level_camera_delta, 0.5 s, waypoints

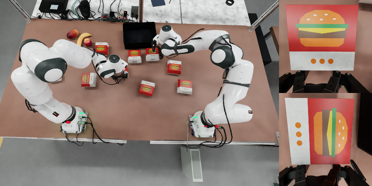R 211 1110 732, 1 100 2, -6 -2 100, 60. L -156 1109 479, -1 100 2, 99 0 14, 59. Camera 1133, 1 95 30, 100 -1 0

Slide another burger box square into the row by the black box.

R498498496498498501501 L494499506498508500499
